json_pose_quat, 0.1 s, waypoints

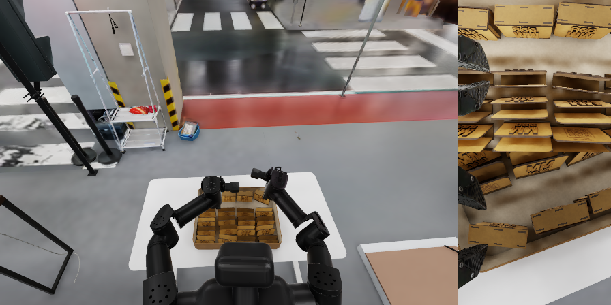R 612 -202 131, 19 11 -98, 91 -38 14, 49. L 549 81 127, 4 -6 -100, -100 2 -5, 14. Camera -98 42 1249, 69 -3 -72, -5 -100 -1
{"right": {"position": [0.612, -0.202, 0.131], "rotation": [0.011, 0.824, 0.556, 0.111], "gripper": 0.049}, "left": {"position": [0.549, 0.081, 0.127], "rotation": [0.005, 0.700, -0.713, 0.037], "gripper": 0.014}}

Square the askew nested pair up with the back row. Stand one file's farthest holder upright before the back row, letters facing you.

{"right": {"position": [0.621, -0.200, 0.129], "rotation": [0.018, 0.833, 0.542, 0.108]}, "left": {"position": [0.552, 0.075, 0.125], "rotation": [0.005, 0.701, -0.713, 0.028]}}
